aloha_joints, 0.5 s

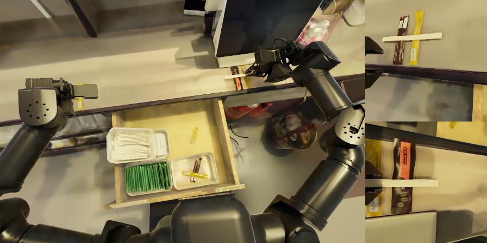R joints 83 -129 -66 -56 -42 -8 69, 589 -344 31, 17 47 -87, 98 0 19, 10. L joints 58 119 56 -96 -6 34 -85, 523 461 113, 18 34 -92, -98 0 -20, 20. Camera 202 32 772, 26 -4 -96, -15 -99 0
[1.008, 2.075, 0.973, -1.678, -0.102, 0.588, -1.480, 0.19, 1.444, -2.254, -1.152, -0.980, -0.733, -0.138, 1.202, 0.10]

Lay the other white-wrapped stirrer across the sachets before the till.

[1.008, 2.075, 0.973, -1.678, -0.102, 0.588, -1.480, 0.20, 1.445, -2.258, -1.148, -0.979, -0.732, -0.133, 1.204, 0.20]
